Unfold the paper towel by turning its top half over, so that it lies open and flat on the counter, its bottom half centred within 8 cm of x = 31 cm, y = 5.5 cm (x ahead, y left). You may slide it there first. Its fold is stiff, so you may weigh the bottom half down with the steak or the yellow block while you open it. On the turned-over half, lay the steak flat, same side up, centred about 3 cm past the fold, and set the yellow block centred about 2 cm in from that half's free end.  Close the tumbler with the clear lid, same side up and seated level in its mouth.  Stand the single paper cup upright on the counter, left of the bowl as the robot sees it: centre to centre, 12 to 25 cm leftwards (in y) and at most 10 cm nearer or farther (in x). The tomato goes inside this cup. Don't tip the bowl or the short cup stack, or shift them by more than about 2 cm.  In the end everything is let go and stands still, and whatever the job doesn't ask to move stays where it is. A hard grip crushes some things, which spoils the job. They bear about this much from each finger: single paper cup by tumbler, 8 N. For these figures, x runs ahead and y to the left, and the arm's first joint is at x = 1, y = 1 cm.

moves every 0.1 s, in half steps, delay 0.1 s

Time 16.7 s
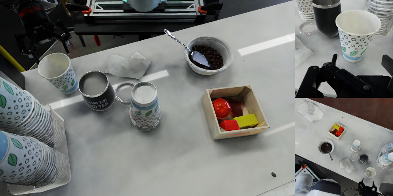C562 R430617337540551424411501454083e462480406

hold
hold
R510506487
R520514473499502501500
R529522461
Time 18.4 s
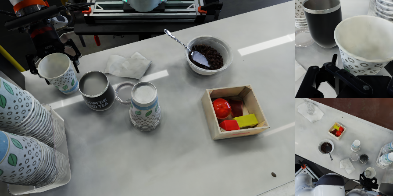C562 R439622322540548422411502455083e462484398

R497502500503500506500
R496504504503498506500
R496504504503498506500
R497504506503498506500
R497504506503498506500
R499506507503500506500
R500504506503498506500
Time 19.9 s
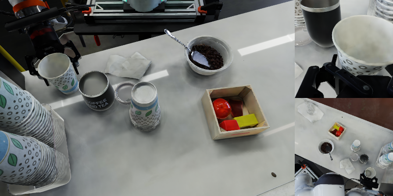C562 R438623322539550423411500454083e462484398

R503500503
R503500503
R502500504501500499494
R503500503500502500494
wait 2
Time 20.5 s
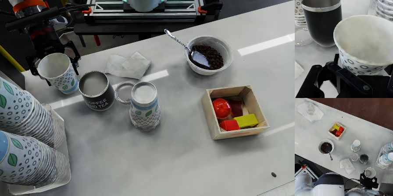C562 R439623322540551423411500454077e462484398

hold
hold
R497498497
hold
hold
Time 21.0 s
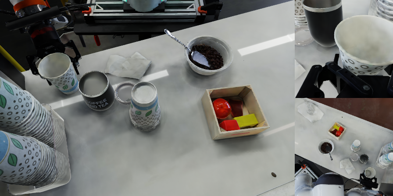C562 R439623322540551423411500454077e463484398

hold
R499492499
R500482500
R500472500
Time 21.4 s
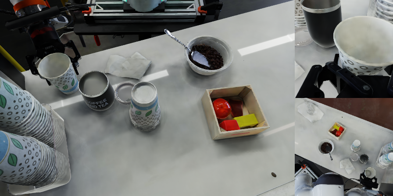C562 R439622322539550423411500455077e463484398

R500466500
R501456501
R503448503
R506430505
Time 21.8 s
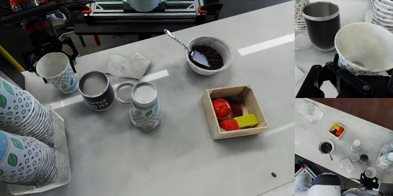C562 R438618321538550422410498455077e465481401

R507416507504496496500
R507414507504496496500
R506416508
R505444510
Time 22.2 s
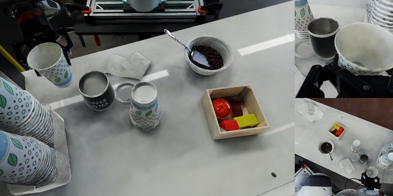C562 R438607321539549422411498455077e471477407

R506470511
R506492511
R505502510506498497500
R503506508506498497500
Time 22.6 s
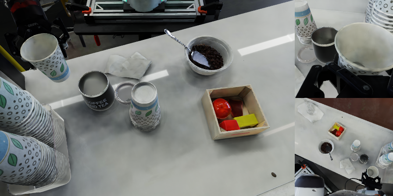C562 R439601321539550422411498455077e475474411

R500502506
hold
hold
R497498497
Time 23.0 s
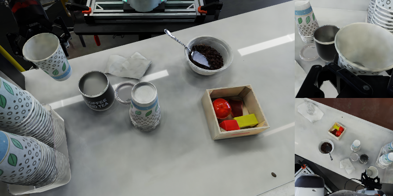C562 R439602322539551423411500454077e475474411

R498498496
R498498496
R497498497
R497498497
R497498497
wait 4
R509478514500492500500
R521454528500484500500
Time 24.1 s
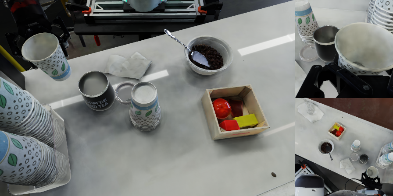C562 R439601322540551424411500454077e475474412

R544422544499474499500
R565398556496466499500
R584404560496464499500
R594420558497466497500
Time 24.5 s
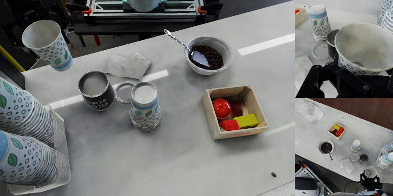C562 R445591328551552432420500440077e481471419

R598440554497470497500
R603460545497472497500
R607476538497472497500
R613484532498472496500
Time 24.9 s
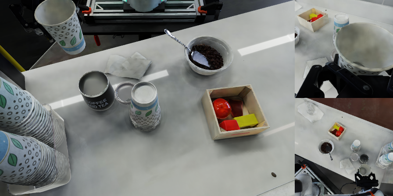C562 R456584333560552439429500429077e487469427

R614490528498472496500
R614494525499472499500
R610496524499474499500
R610496524499474499500
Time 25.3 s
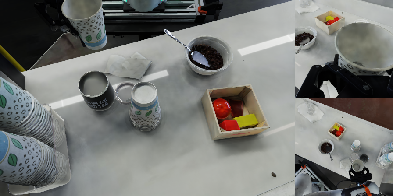C562 R473583336569552450441501419077e492468431

R611496525497472497500
R608496525497472497500
R608498525496472499500
R608498525496472499500
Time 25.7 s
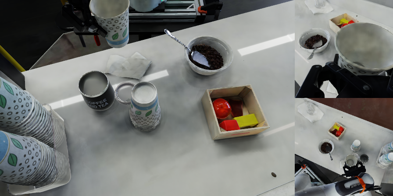C562 R488583338575552460452502412077e495468433

R607498527496472499500
R607496527496472499500
R605496525494474497500
R605496522494474497500
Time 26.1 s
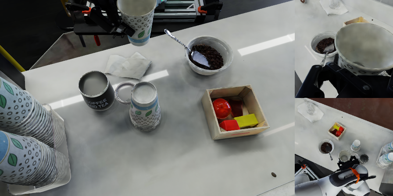C562 R501584341580553470463502407077e498468435

R607496521493474496500
R608494519493474496500
R607494518494476495500
R605496520494476495500
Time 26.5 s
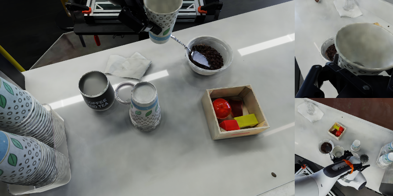C562 R518584344583553483478502402077e500468436

R605496520494476495500
R604496518494476495500
R604498518494476495500
R602498517494476495500
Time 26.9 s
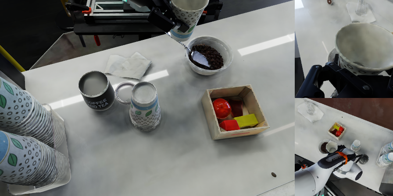C562 R533584347585552494491502400077e501468436

R602500514496476496500
R602500511496474496500
R602502505496474496500
R602504503496476496500
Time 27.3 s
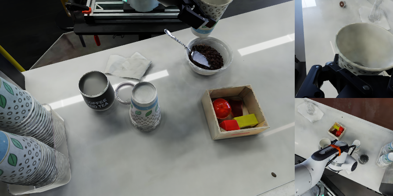C562 R545584351585552504503502400077e502468436

R603508501497476494500
R605510500498476496500
R605510500500476494500
R606508498500476494500
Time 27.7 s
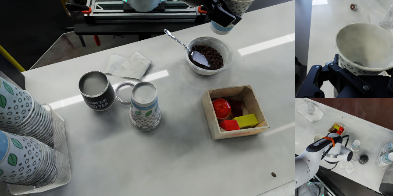C562 R561584353583553516518501402077e503468431

R608508500501476493500
R608508500501476493500
R609512498503476494500
R610514497503476494500
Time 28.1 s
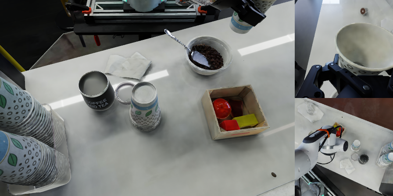C562 R574585355581553525530500405077e504469425

R610516497503476494500
R602534489503472494500
R594550482504470496500
R587562475504470496500
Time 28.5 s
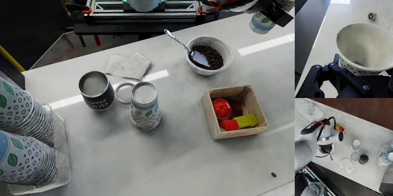C562 R588586356577553535542499409077e506470415

R577576465505472494500
R568586460507472493500
R561590456507474493500
R553596459507478493500
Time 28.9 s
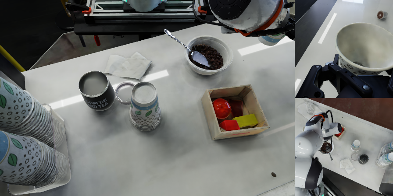C562 R597597353569554548556501417077e508478396

R546598463505482491500
R533576474504488493500
R525570482503492491500
R517562488501494493500
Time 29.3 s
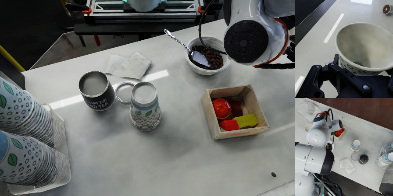C562 R601609349566553553561503421077e509487382

R511556494498496493500
R510550495498496493500
R510544498500496494500
R508534500500496494500
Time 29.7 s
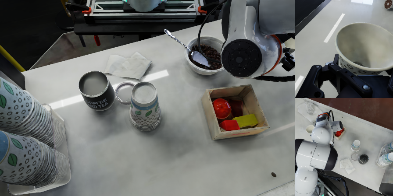C562 R602616348566552554562502422077e510492377

R508530500500496494500
R507528498498498493500
R507526498498498493500
R506528500498498493500
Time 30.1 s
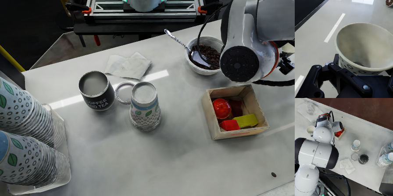C562 R602619348566553554562502422077e511494375

R507528501500498494500
R507528501500498494500
R507524501500498494500
R507518501498496493500
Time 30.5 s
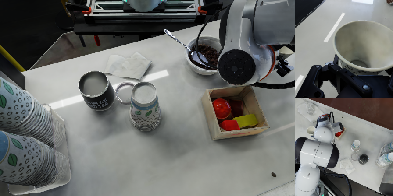C562 R602621348566553554562503422077e511495374

R507514501498496493500
R507510501498496493500
R507510501500498494500
R507510501500498494500
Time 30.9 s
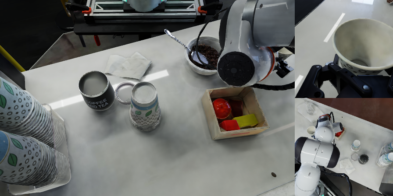C562 R602622348566552554562502422077e511496373

R506510503
R504506501
hold
R503498500
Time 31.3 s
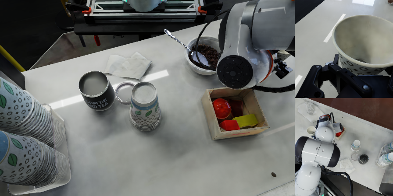C562 R602624348566551555563501423077e511497372

R503494500
R503494500
R501494501
R501494501
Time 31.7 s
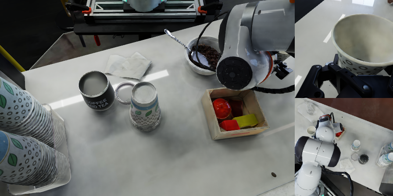C562 R603624348567551554563500422077e511497371

R499494501
R499496501
R499496501
R499496501500500500506
R497496500500500500506
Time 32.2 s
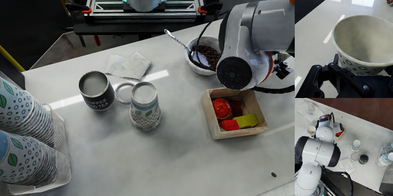C562 R603623348567551554563501422078e511497371

R497498500
hold
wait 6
R481488488
R465474476
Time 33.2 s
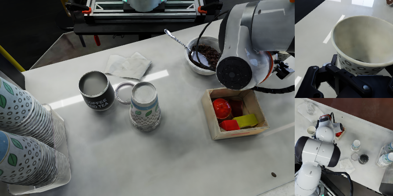C562 R603623348567551554563500422083e511497372

R445460459
R433450448
R425450443497498506500
R425452443496500510500
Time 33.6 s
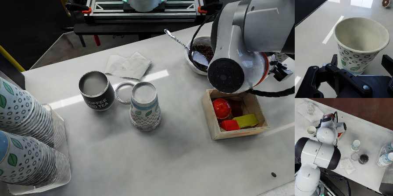C562 R596617342568550554562499422083e509494374

R446468461498500511500
R446476461492502523500
R444482458485504533500
R455488466488504530500
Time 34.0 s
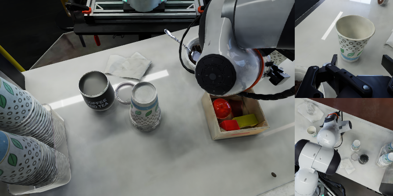C562 R586611333565556551562500421083e506490378

R454488459483506536500
R449494458477508542500
R441496452473510549478
R436494451470512552478
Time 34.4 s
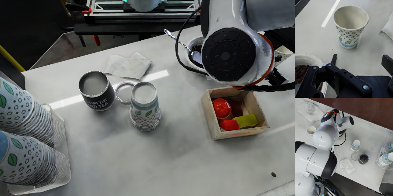C562 R579608326556571543559502419080e506485384

R433490451469512553482
R432490450468512552491
R431490448468514552500
R432490447466514551500
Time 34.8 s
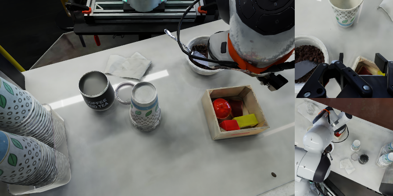C562 R571605318541586530555503417062e508481390

R432490447467514549500
R436490448469512548500
R455496463476510535500
R462498464477508530500
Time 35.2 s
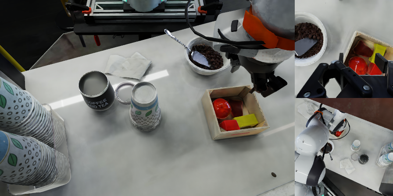C562 R561602310520597515550503413062e509478396

R464502466478508529500
R464502466480508527500
R475504474482506522500
R487514482486504515500
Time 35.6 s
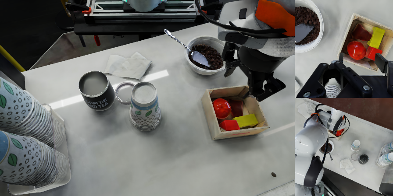C562 R554600305505600506545503411062e509477397

R495524487490502510500
R498530490492500506500
R500534489493500504500
R500536489493500504500
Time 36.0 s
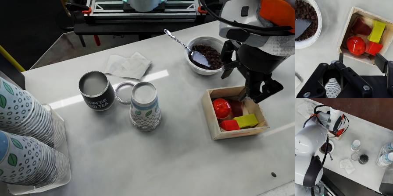C562 R553601305502600503545502410062e510477397

R501538487495500506500
R504538487495500506500
R507534487493500504500
R508528488494500503500
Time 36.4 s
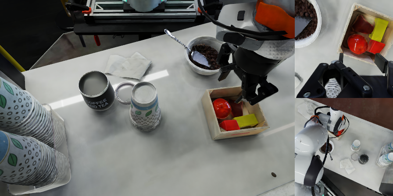C562 R552604304501600503544502410062e510477397

R508524488494500503500
R508520488
R508520488
R508520488
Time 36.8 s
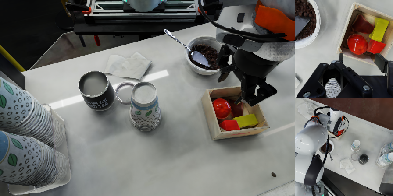C562 R552604304500600502544502410062e510478396

R507518493
R505514494
R503506497
hold
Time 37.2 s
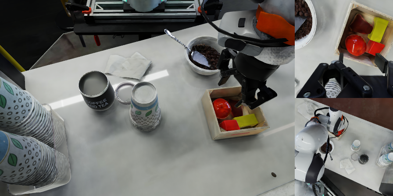C562 R553607303499600500544501410062e511479395

R501496499
R501496499
R501496499
R501496499
R501496499
R500496500
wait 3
R500514500500490500500
R500526497500484500500
R501536496501480499500
R500536494501482499500
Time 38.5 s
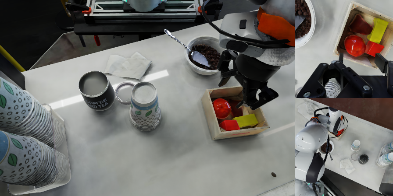C562 R553608303499600500547500412062e511479394

R497538494501488499500
R498534493501490499500
R498532493499492499500
R498530493499492499500
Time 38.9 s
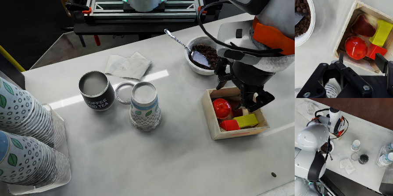C562 R553612303499600500551501414062e512480392

R498530493499494499500
R498530496501494499500
R498526496501494499500
R498520496
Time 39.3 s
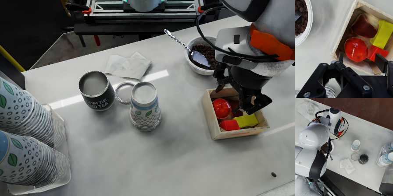C562 R553615303499600500551501414062e512481390

R497514494
R498510493
R498510493
R498508493
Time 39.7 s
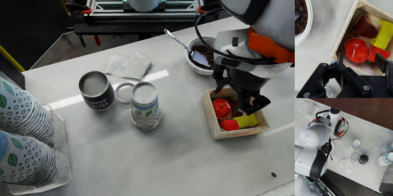C562 R553616303499600500553501415062e512482389

R498508496
R501504499
hold
hold
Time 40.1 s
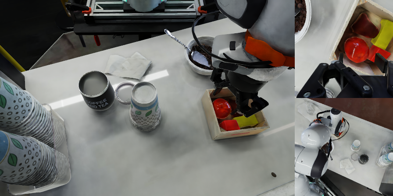C562 R553617302499600500554501416062e512482389

hold
hold
R500508500
R499516501
R500524500
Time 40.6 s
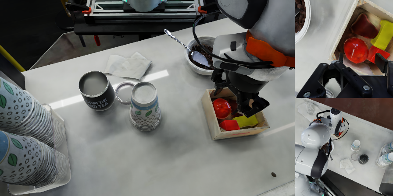C562 R553617302500600500554501416062e513483388

R499526501
R499524501
R497522500
R497520500
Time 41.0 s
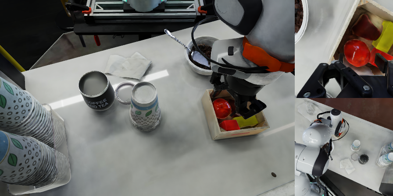C562 R554621302500600501554501416062e513484387

R496520499
R496514499
R496508499
R496504499
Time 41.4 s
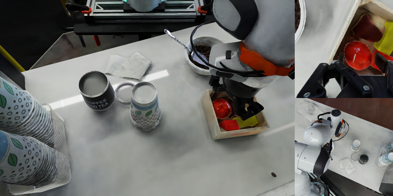C562 R554623302500600501554501416062e513485385

R497502497
R496500499
R496500499
hold
hold
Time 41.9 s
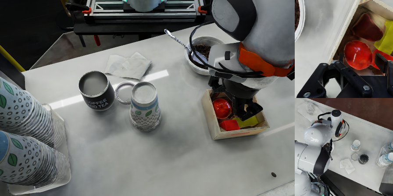C562 R553623302500600501554501416062e513485385

hold
hold
hold
R501500501500500500463
R501500501500500500463
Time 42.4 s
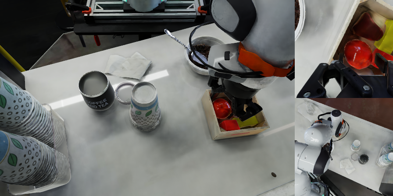C562 R553623302500600501554501416060e513485385

R501500501500502500466
R500500500500502500475
R500500500500502500478
R500500500500500500478
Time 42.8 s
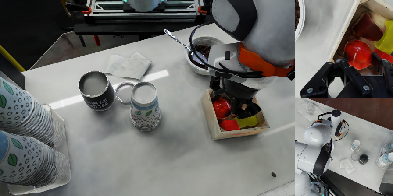C562 R553623302500600501554501416047e513485385

R500500500500500500478
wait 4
R500478500
R500456500
R500424500
R497400506
R503384517
